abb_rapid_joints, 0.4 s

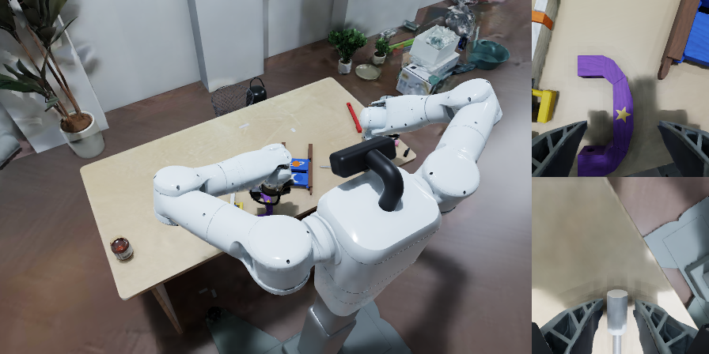R joints 11 -29 -49 -89 -134 -39 -37, 378 -369 18, -2 -4 -100, -87 49 0, 27. L joints 6 -58 19 -109 -145 15 65, 377 36 66, 25 -5 -97, -20 -98 0, 63. Camera -277 364 1099, 56 -27 -78, -43 -90 0
T_ROB_R: MoveAbsJ [10.6,-29.4,-49.0,-88.5,-134.2,-38.9,-36.9], vmax, fine, tool0;
T_ROB_R: g_MoveTo 27.0;
T_ROB_L: MoveAbsJ [6.2,-57.8,18.8,-109.1,-145.0,14.7,65.3], vmax, fine, tool0;
T_ROB_L: g_MoveTo 62.6;

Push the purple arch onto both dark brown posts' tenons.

T_ROB_R: g_MoveTo 27.9;
T_ROB_L: MoveAbsJ [7.8,-58.8,19.7,-107.1,-143.1,14.3,63.8], vmax, fine, tool0;
T_ROB_L: g_MoveTo 44.4;
